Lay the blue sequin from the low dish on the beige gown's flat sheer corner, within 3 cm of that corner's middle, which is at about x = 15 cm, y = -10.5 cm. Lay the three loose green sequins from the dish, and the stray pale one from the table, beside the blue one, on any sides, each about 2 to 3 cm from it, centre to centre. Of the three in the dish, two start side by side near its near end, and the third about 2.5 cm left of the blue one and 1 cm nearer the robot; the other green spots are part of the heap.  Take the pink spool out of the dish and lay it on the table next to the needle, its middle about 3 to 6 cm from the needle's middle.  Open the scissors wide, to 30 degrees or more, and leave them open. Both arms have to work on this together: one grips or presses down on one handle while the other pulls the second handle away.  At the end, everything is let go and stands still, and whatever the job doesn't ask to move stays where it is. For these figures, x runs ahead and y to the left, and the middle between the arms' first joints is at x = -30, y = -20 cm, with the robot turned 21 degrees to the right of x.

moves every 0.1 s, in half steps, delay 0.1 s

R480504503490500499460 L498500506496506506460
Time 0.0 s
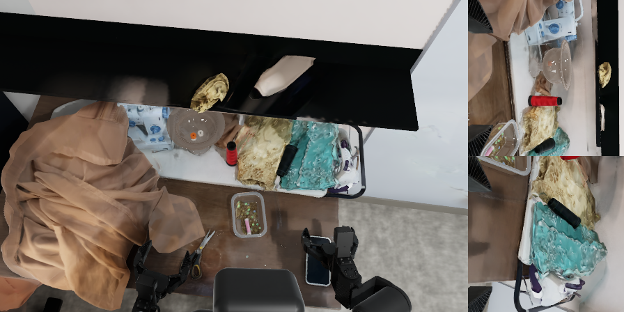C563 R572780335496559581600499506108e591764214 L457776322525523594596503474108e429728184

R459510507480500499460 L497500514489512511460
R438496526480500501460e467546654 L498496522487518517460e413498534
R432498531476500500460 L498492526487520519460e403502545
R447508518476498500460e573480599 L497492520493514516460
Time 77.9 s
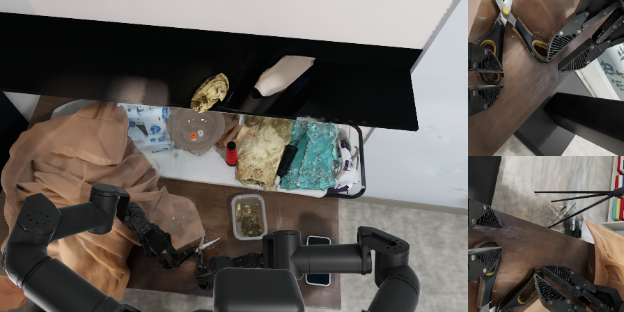C563 R476816300430570490486500599024e600738293 L455816310542581458428501430018e391703297

L496502498
L496502498
L496502498
L496502498
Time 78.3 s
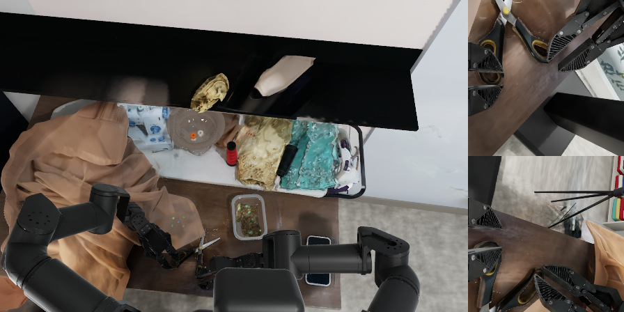C563 R476816300430570490486500599024e600738293 L455816310542581458428501430018e391703297

L496502498
L496502498
L496502498
L496502498
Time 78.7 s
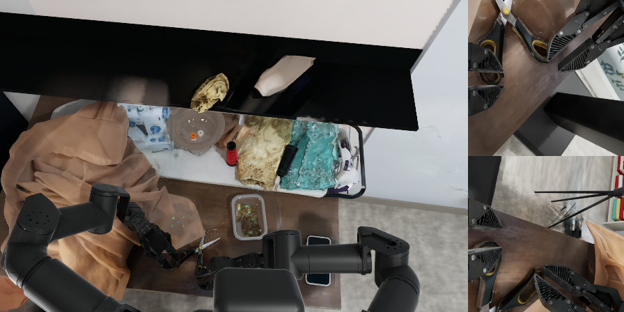C563 R476816300430570490486500599024e600738293 L455816310542581458428501430018e391703297

L496502498
L496502498
L496502498
L496502498
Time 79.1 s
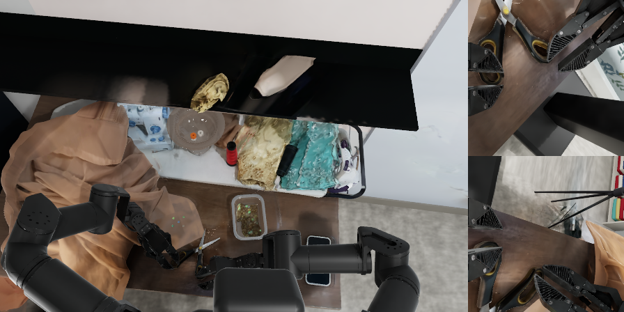C563 R476816300430570490486500599024e600738293 L455816310542581458428501430018e391703297

L496502498
L496502498
L496502498
L496502498
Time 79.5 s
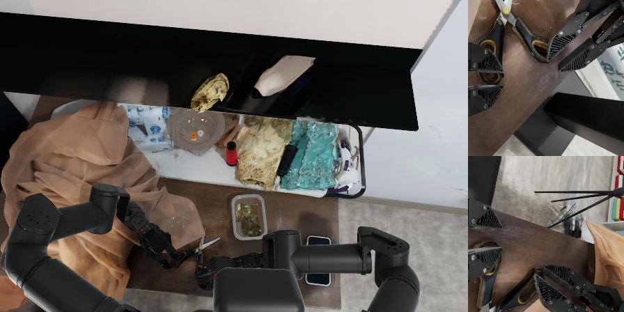C563 R476816300430570490486500599024e600738293 L455816310542581458428501430018e390702296

L496502498
L496502498
L496502498
L496502498
L496502498
L496502498
L496502498
L496502498
L496502498
L496502498
L496502498
L496502498
L496502498
L496502498
L496502498
L496502498
L496502498
L496502498
L496502498
L496502498
L496502498
L496502498
L496502498
L496502498
L496502498
L496502498
L496502498
R500488500 L498478500500498502500
R500474500 L498454500500494504500
R498458504 L511448511501480508500
R494442504 L521456520503470512500
R502440506 L528468524503468514500
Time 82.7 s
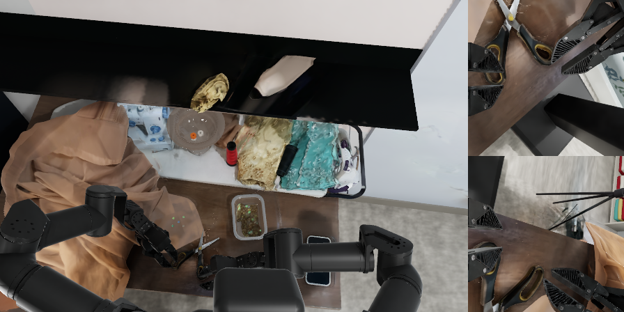C563 R478812299431572490487501599024e601736294 L454810311540584462435496424018e387699292

R510442507 L532478528503468514500
R520452507 L534486530503468514500
R526456508 L536490535505468514500
R531460508 L538492535505468514500
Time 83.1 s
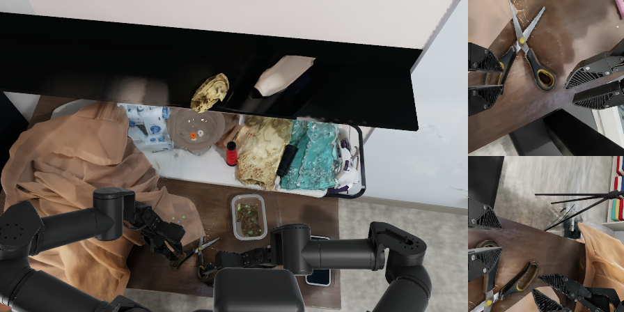C563 R482803300431571490487501599024e606731293 L459807316537589473457490410018e386695290

R531460508 L538492535505468514500
R532464506e536484474 L536494535505470514500
R534466506e536484470 L534494532503470516500
R536472507 L534496532503468516500
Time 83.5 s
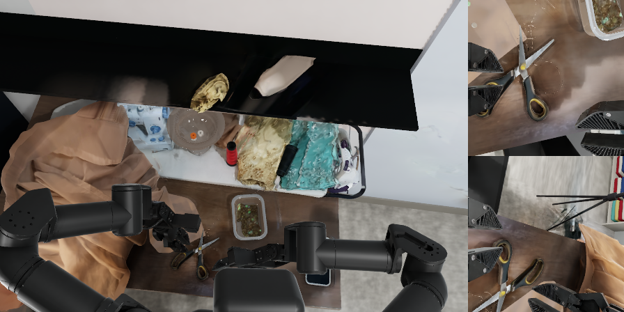C563 R490798301431572490487501599024e613726289 L465807323531593483482488402018e391692297

R538474507 L536496533505470516500
R539478511 L534496532505470516500
R539484509 L534496536505468516500
R542486507 L534498536505468516500
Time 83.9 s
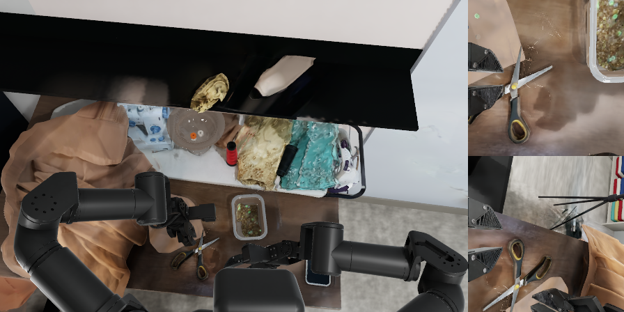C563 R499795303431571490487501599024e621722282 L470807329522597491507489401018e401691307

R542486507 L534500536505468514500
R542486507 L534506534505468514500
R540486507 L530510534503468516500
R522488506 L521508521501482510500
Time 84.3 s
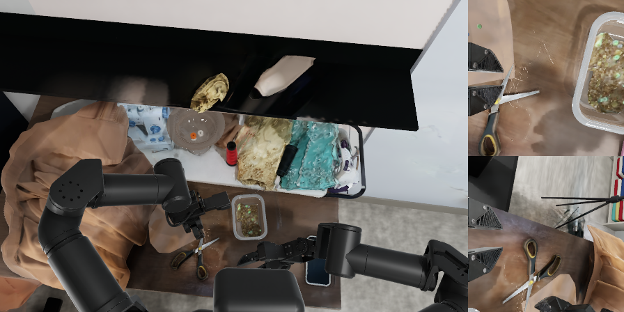C563 R509793304431571490487501599024e626718275 L476807335512599497532493406018e412692316

R518488505 L517508521503484508500
R520488503 L515510519503480510500
R522490506 L517510519503482510500
R512490505 L511506515502488506500
